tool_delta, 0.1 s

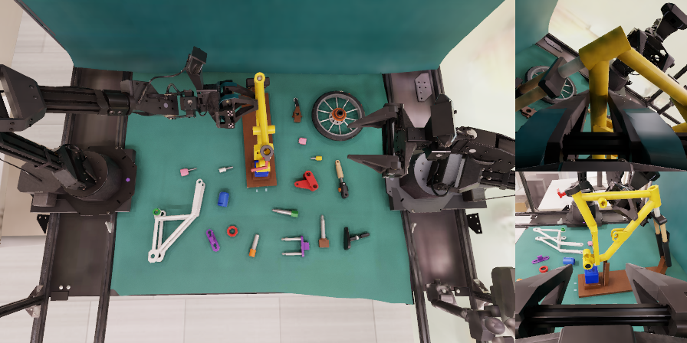R 214 534 189, -98 20 6, 6 -1 100, 61. L 14 563 297, 100 1 8, 7 -57 -82, 17. Camera 793, 2 97 22, 100 -2 0

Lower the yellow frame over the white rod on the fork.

R500500500 L495492499500500500483
